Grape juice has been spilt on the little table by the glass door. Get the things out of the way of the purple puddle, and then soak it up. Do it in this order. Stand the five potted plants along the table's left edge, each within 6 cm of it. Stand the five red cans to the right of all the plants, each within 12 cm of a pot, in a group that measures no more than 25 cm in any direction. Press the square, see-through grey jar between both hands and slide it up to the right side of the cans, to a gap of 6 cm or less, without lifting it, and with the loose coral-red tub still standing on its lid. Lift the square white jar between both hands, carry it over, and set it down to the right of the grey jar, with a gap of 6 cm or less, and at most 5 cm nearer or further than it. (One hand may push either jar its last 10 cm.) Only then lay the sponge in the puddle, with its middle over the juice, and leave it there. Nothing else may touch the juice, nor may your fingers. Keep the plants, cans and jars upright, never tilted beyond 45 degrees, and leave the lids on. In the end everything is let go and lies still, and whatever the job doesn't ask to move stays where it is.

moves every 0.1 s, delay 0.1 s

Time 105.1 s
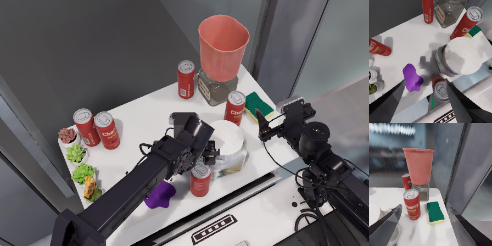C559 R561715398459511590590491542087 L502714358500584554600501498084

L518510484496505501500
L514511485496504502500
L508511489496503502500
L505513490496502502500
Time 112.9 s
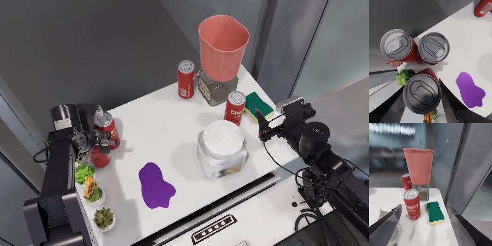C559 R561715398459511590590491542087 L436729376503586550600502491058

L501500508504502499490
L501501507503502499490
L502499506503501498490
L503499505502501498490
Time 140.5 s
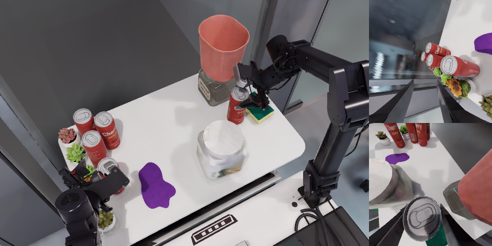C559 R539727409430570491487499599057 L442710344487537592544585472049

R506437487498490505490
R499434483497489505490
R493434480497488505490
R475444477496488505490
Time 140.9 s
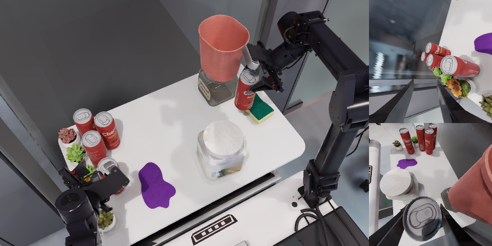C559 R542706407431571485476497597057 L442710344487537592544585472049

R461453475495487505490
R455471478495490504490
R457485483495494504490
R459492487496497503490
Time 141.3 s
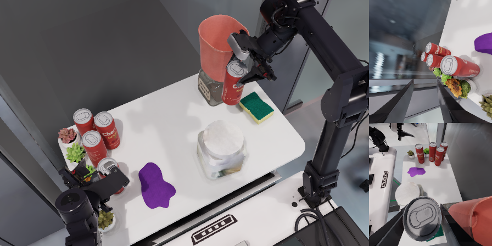C559 R529692400434570474461498592057 L442710344487537592544585472049

R472493493498498504490
R472495493498499504490
R468497492498498503490
R459499489498496503490
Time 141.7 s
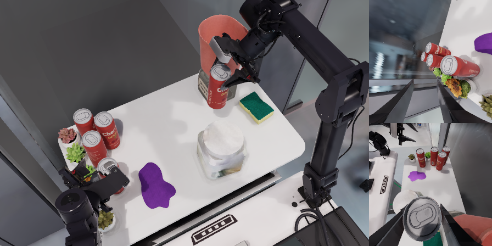C559 R518693398434569471458499591057 L442710344487537592544585472049

R472497492498498503490
R473498493499499503490
R468499491499498503490
R460501488499497503490
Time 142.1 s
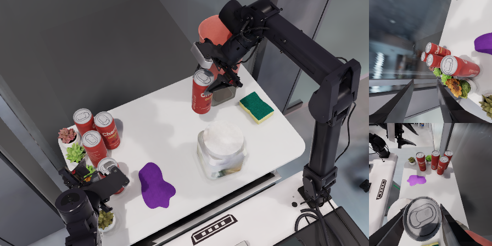C559 R507695395435569468455499589057 L442710344487537592544585472049

R472498491498498503490
R474499492499499503490
R469500490499498503490
R461502486500496504490
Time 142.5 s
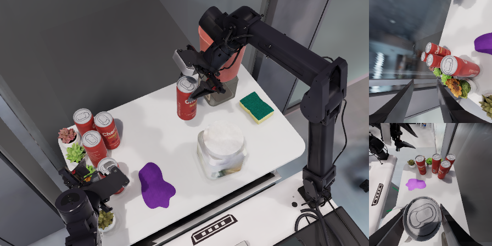C559 R497698391437569466452499588057 L442710344487537592544585472049

R472499489499497504490
R474499491499499503490
R470500490499499503490
R462503486500497504490
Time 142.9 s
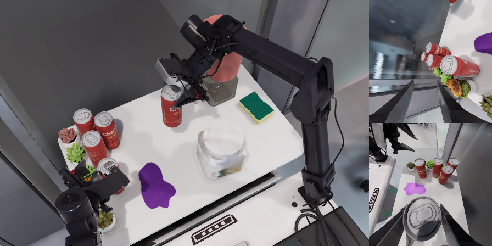C559 R486701388438569464450500586057 L442710344487537592544585472049

R473500488499497504490
R474500489499498504490
R470501488500499503490
R463504484500498504490
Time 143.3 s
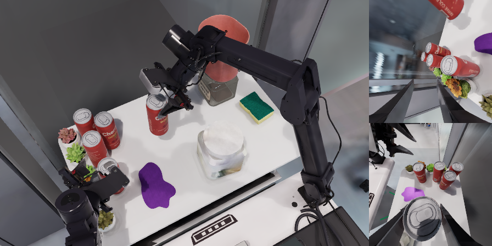C559 R476706383439569462447500585057 L442710344487537592544585472049

R473500486499497504490
R475500489499498504490
R471502489500498504490
R464506484500498504490
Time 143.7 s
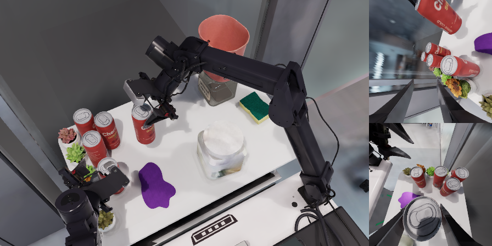C559 R467710379439569461445500584058 L442710344487537592544585472049

R474501485499498504490
R477502488499498504490
R473505489500498504490
R467511487500498504490
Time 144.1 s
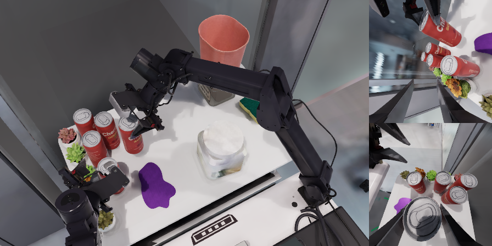C559 R458716374440569459443500583057 L442710344487537592544585472049

R477506487499498503490
R481507489499498504490
R481510493500498505490
R480513495500499505490
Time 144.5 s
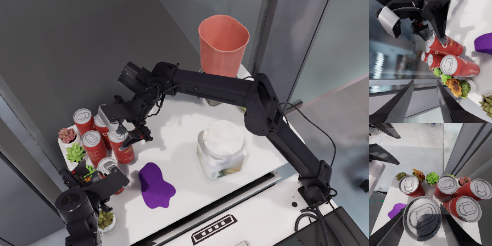C559 R450724369442569458442500581058 L442710344487537592544585472049

R487513493499498504490
R492509494499498504490
R494501498499499505490
R496500499499499504490
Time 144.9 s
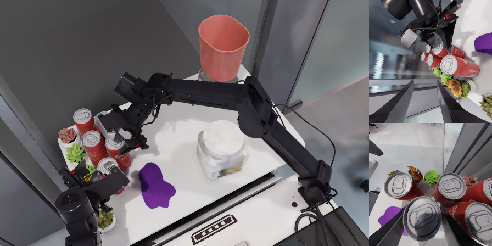C559 R448732368442570458441500581058 L442710344487537592544585472049

R497500499499499503490
R498500499
R498500499500499502490
R500502500500500500490
